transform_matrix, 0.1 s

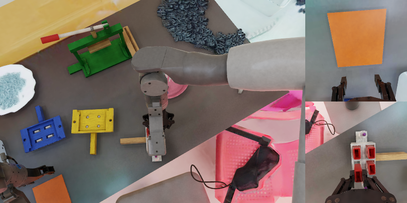R 339 -86 84, -25 7 -96, 27 96 0, 16. L 330 304 38, 4 1 -100, -12 99 0, 59. Camera 168 -52 855, 32 -5 -95, -32 -95 -6
right matrix: -0.931 0.265 -0.252 0.339 0.255 0.964 0.074 -0.086 0.263 0.004 -0.965 0.084; gripper: 0.016
left matrix: -0.992 -0.117 0.044 0.330 -0.117 0.993 0.006 0.304 -0.045 0.001 -0.999 0.038; gripper: 0.059

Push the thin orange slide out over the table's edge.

right matrix: -0.930 0.263 -0.259 0.339 0.253 0.965 0.072 -0.085 0.268 0.001 -0.963 0.066; gripper: 0.000
left matrix: -0.992 -0.120 0.040 0.328 -0.120 0.993 0.007 0.305 -0.041 0.003 -0.999 0.017; gripper: 0.060
